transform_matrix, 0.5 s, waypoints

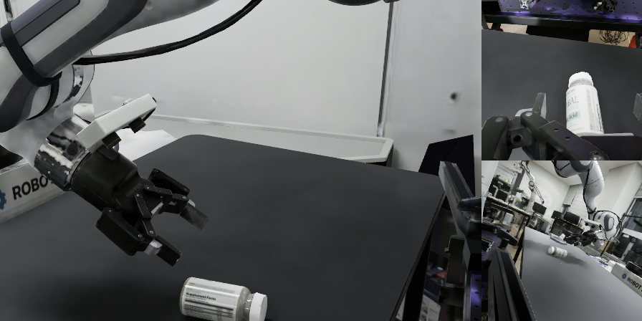R 501 47 108, -85 -9 -51, -10 100 -1, 88. Camera 226 554 435, 36 -86 -35, -92 -38 0
matrix: -0.512 -0.096 -0.853 0.501 -0.044 0.995 -0.086 0.047 0.858 -0.007 -0.514 0.108; gripper: 0.088

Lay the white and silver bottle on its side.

matrix: -0.499 -0.099 -0.861 0.495 -0.053 0.995 -0.083 0.051 0.865 0.004 -0.501 0.121
